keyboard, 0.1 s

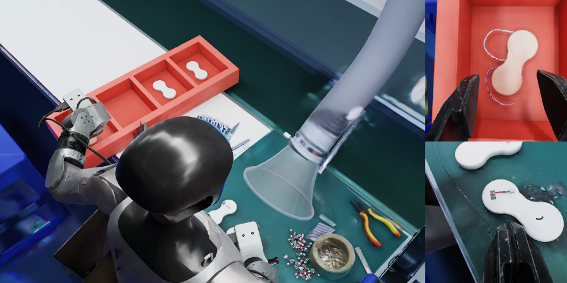R 65 974 414, -19 68 71, 97 2 24, 0. L -329 929 718, -37 83 42, 77 2 63, 48. Camera 989, 0 81 59, 100 0 0

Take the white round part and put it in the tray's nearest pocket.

R> d1 w2 L> a1 r9
